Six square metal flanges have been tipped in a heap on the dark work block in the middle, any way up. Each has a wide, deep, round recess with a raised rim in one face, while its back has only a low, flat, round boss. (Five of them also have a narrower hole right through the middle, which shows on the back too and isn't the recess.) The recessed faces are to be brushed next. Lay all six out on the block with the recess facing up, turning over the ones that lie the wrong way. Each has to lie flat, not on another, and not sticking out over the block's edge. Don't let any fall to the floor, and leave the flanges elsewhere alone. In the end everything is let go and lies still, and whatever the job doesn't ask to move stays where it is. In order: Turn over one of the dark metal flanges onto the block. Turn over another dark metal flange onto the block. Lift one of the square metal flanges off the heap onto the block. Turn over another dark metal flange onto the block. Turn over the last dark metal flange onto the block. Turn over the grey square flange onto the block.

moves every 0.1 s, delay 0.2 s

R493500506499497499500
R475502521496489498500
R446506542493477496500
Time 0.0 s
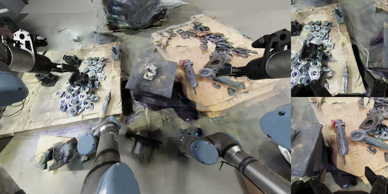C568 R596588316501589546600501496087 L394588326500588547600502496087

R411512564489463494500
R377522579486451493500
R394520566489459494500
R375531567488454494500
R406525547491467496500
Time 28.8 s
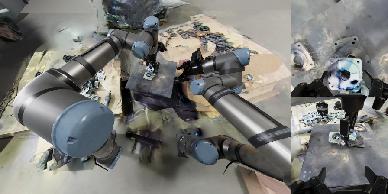C568 R545620345431567526535500594087 L505636370502600502570500428078

L500488500499500500478
L500483500499500500478
L501478501499501497490
L501476500498501494490
L500474500498502492490
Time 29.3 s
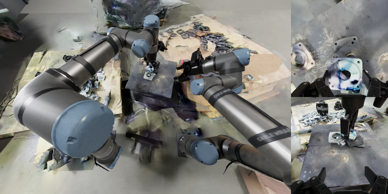C568 R545620345431567526535500594087 L506634370502600501570499428075

R498498500502500501500 L501477499497503489490
R496497501505500501500 L501481498496504486490
R492495502509499502500 L502484497494505481490
R489492502512498502500 L502485496493506476490
R486490503515498502500 L502485494491507472490
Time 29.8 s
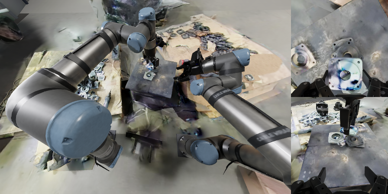C568 R545620345430566527535498594087 L506628369511599498567491427075

R483488504516498502500 L502483493491508470490
R481486505517498503500 L502481492490508469490
R478485505517498503500 L502479491490508468490
R476483505517498503500 L503477490490508468490
R474483506517498503500 L503476489490508468490
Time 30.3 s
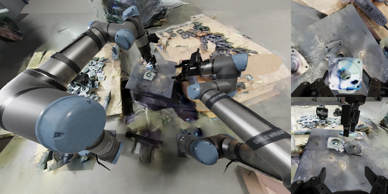C568 R541617346428560535533485593087 L507624368537592487556467424075

R473482506517497503500 L503474489490508468490
R472481506517497503500 L502473489490508468490
R471480506517497503500 L502472489490508468490
R470479507517498503500 L502473489490508468490
R470479507517498503500 L502472490490508468490
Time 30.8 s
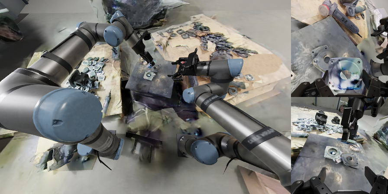C568 R533612348425551543532470590087 L507617364563573473534443425075

R470479507517498503500 L502472490490508468490
R470480507518498503500 L502472490490507468490
R471480506518498503500 L501473491490507468490
R472481506518498502500 L501474492490507468490
R473482506517498502500 L501475492490507468490
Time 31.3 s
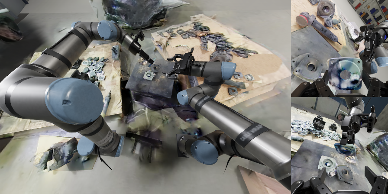C568 R524605350423540550531455584087 L508609360579546460506429430075

R475483505517498502500 L501476493490507468490
R477484505517497503500 L500477493490507468490
R479485505517497503500 L500479494490507468490
R481486504518497503500 L500480495490507468490
R484488504515498502500 L500483497491506472490
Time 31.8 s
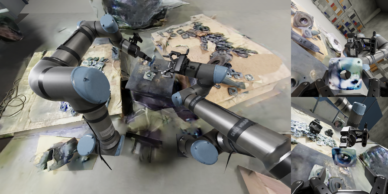C568 R516600352421528554530441575087 L509603356585513449476424439075

R486490503513499502500 L500485497492505477490
R490493502509499501500 L500489499494503484490
R494495502505499501500 L500493500496502490490
R497497501 L500496500498501495490
R498498501
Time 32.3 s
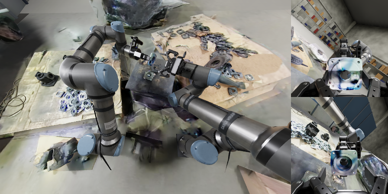C568 R512597353419519556530431566087 L508598355582486444452429448075

hold
hold
hold
hold
R495501504
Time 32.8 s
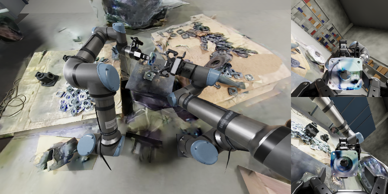C568 R511596353419517555530431566087 L509597355581483444450430449075

R490502507500501500500
R486503510
R483504512
R481504513
R482504512500502500500
R484503511
R487503509
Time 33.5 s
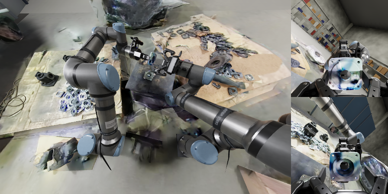C568 R507597356419517556530431565087 L509597355581483444450430449075

R491502506
R494502504
R496501503500500500493
R498501502500500500493
R499500501500500500466
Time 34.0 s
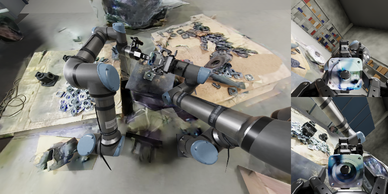C568 R503598358420517557531431565087 L509597355581483444450430449075

R500500500500500500466
R500500500500500500472 L500500500500500500514
R500500500500500500473 L500500500500500500512
R505501496499501499477 L495502503500500500512
R509501492497501498477 L490503506500500500512
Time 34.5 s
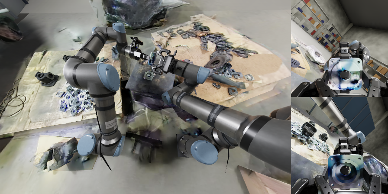C568 R503598358420517557531430565076 L509597355581483444450430449075

R513502489496501496477 L485505508500500500508
R516504486493502494490 L482507510504499501500
R518506485490503491490 L480509510508499503500
R518508485488504489490 L479510510512499505500
R518510484487505488490 L479510508515499506500
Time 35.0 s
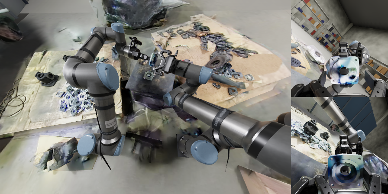C568 R505599356421522557530432567076 L506598357581483444450430449087

R517512484487505487490 L479510507516499507500
R517513483486505487490 L479510507517498507500
R516514483486505487490 L479511506517498507500
R516515483486505487490 L478511506517498507500
R515515484486505487490 L478511505517498507500
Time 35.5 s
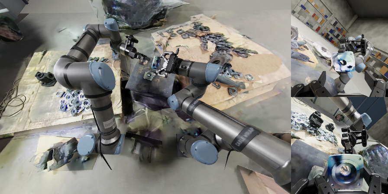C568 R510601352427539557525438574076 L499602359582497443455436438087

R515516484486505487490 L478512505517499507500
R515515484486505487490 L479512505517499508500
R514515484486505487490 L479512505517499508500
R514515484486505487490 L479513504517499508500
R514516485486505487490 L479513504518498507500
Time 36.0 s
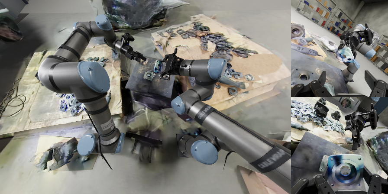C568 R515606347436556553521447582076 L493605361583513445460445427087

R514516485486505487490 L479513504517498507500
R513516485486505487490 L479513503518498507500
R513516485486505487490 L479513503517498507500
R513516485486505487490 L479513503517499507500
R513517486486505487490 L479513503517499507500
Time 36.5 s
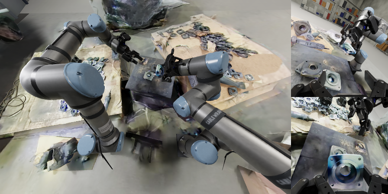C568 R519612343448572546519457588076 L487609362582528450465456417087

R513517486486505487490 L479514503517499508500
R512517486486505487490 L479514503517498508500
R512517486486505487490 L479514503517498508500
R512518486486505487490 L479514503517498507500
R511519487486505487490 L479513502517499507500
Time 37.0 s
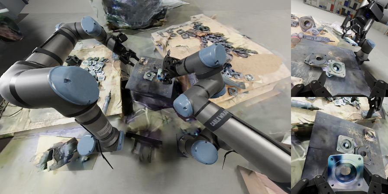C568 R522617338460584537518468593076 L481614363580543457469468410087

R511519487486505487490 L479514502517499507500
R511519487486505487490 L479514502518499507500
R511519487486505487490 L479514502517499507500
R510520488486505487490 L480513502518498507500
R510520488486505487490 L482512502517498508500
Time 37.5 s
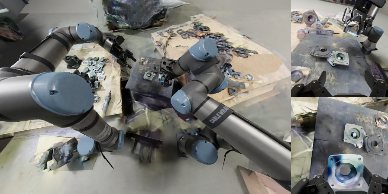C568 R526623334474593525519479596076 L475618364577555467472483406087

R510520488486505487490 L483511502517498508500
R509520489487505487490 L488507501513499506500
R508519490487505487490 L492505501509499504500
R507518491488504488490 L495502500505500502500
R507516492489504490490 L498501500
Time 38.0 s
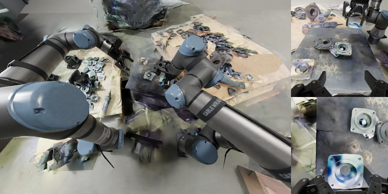C568 R528629331488598512522491597076 L469622364573565479474497403087

R506515494492503492490
R505514495494502494490
R504513496496502496490
R503512496498501497490
R503510497
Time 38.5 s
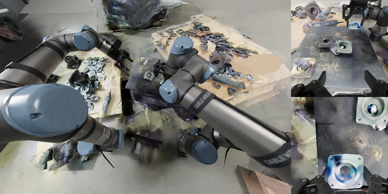C568 R530634329498600502525499597076 L469622364572567481474499403087

R503510496
R503509497
R502508498
R502507498
R501507499
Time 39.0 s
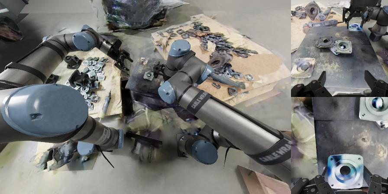C568 R531637328500600501526499597076 L469622364572567481474500403087

R501507499
R501506499
R501506499
R501506499
R501505499
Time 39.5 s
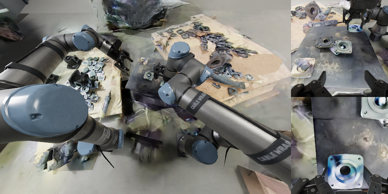C568 R531639327500600501526499597076 L469622364572567481474500403087

R501505499
R501505499
R501505499
R501505499
R501505499
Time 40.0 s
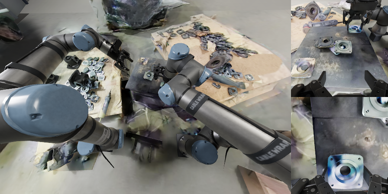C568 R531640327500600501526499597076 L469622364572567481474500403087

R501505499
R501505499
R501504500
R501503500
R501502500
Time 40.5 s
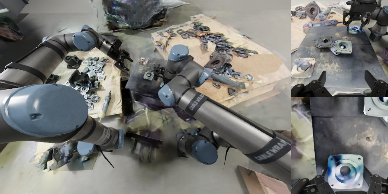C568 R531641327500600501526499597076 L469622364572567481474500403087

hold
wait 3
R500500500499500500514
R500499500499500500512
R500492500499500500512
R500483500499500500512
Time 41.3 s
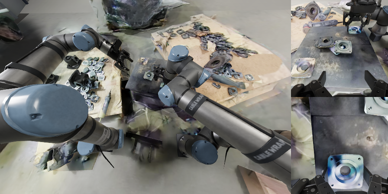C568 R532642327500600501526499597076 L469622364572567481474500403087

R498465502500500500508
R497448504
R491438513
R486433521
R485442523
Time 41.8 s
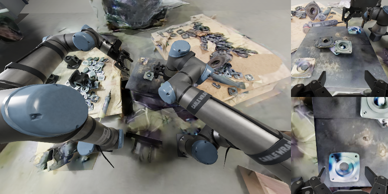C568 R531635327500600500526500597087 L469622364572567481474500403087

R485452523
R489468516
R493480511
R496489506
R498494503
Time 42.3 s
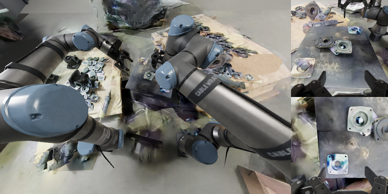C568 R527620333500600500526500597087 L469622364572567481474500403087

R499497501
hold
hold
hold
hold
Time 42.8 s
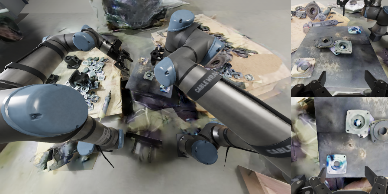C568 R527618334500600500526500597087 L469622364572567481474500403087

R500500501
R498501502500496500500
R495501504500491500500
R492503507500485500500
R488504510500479500500
R484505513500474500500
R480506515500468500500
R477507518501464499500
R475508519501460499500
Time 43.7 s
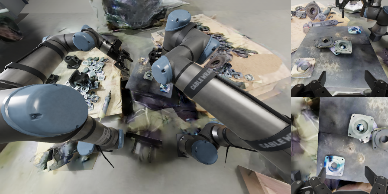C568 R524618337500600500510500600087 L469622364572567481474500403087

R473510520501457499500
R472511521501454499500
R471512521501453499500
R470512522501452499500
R470513521501452499500
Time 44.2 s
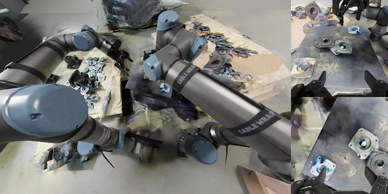C568 R517621342501600501469499595087 L469622364572567481474500403087

R470513521501453499500
R472513519500455499500
R473513518500458499500
R475513516500461499500
R478512515500465499500
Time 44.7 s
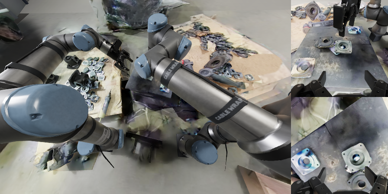C568 R508625349501600502428499569087 L469622364572567481474500403087

R481510512501470499500
R484508510501476499500
R488506507501482499500
R492504505500489499500
R495502503500493500500
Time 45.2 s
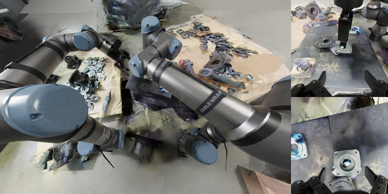C568 R502628353501600503408500540087 L469622364572567481474500403087

R497501501500497500500
R499501500
hold
hold
R499507500
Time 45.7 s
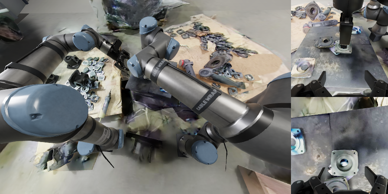C568 R501629354501600503406500533087 L469622364572567481474500403087

R499513500
R500518500
R500516500
R500518500
R500520500
R500522500
R500518500
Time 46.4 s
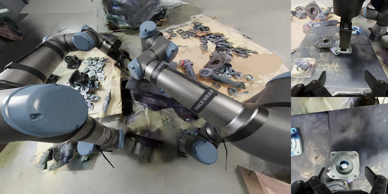C568 R501633354501600503406500533087 L469622364572567481474500403087

R500516500
R500513500
R501510500
R501508500
R501505500499500500493
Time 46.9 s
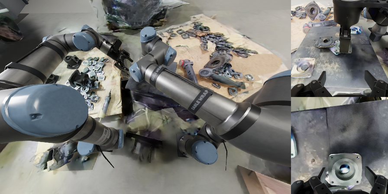C568 R501638354501600503406500533087 L469622364572567481474500403087

R501504500499500500493
R500502500499500500466
R500501500499500500466
R500500500500500500472
R500500500500500500473
